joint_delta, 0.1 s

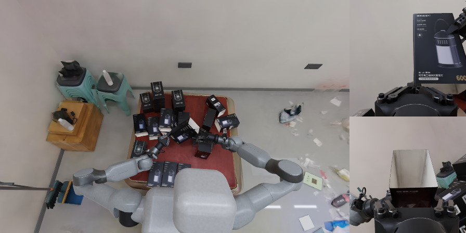R joints 30 27 -98 96 104 13 -49, 471 -56 296, 21 98 -8, 86 -22 -46, 74. L joints 24 -29 52 -115 -17 -6 -36, 494 63 261, 82 -57 5, -46 -71 -53, 1. Camera 10 46 1368, 48 0 -88, 5 -100 2

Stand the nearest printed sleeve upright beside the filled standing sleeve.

R500500500500500500500460 L500500500500500500500524
